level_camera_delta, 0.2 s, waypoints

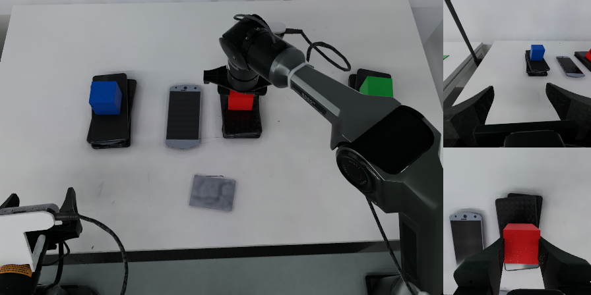R 44 666 415, 1 97 22, 100 -1 -3, 47. L -295 620 172, -8 41 91, 99 -3 10, 94. Camera 728, 1 92 40, 100 -1 0

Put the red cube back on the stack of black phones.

R501499501500501500498 L500500500
